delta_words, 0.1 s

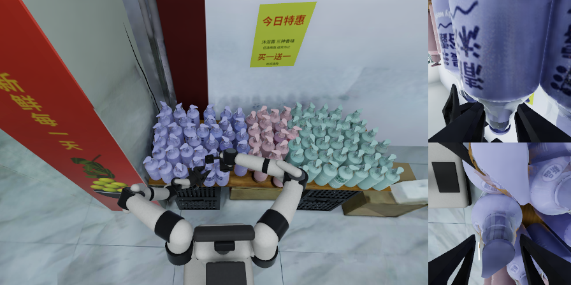R 57 1115 548, -6 100 2, -3 -3 100, 56. L -38 1130 540, 74 15 65, -66 1 75, 32. Camera 1308, 0 85 53, 100 0 0

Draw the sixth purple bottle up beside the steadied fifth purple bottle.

R left 4 down 4 near 2 tipnear 1 cw 7 tipleft 1 close 8 L up 2 away 1 tipaway 0 close 10
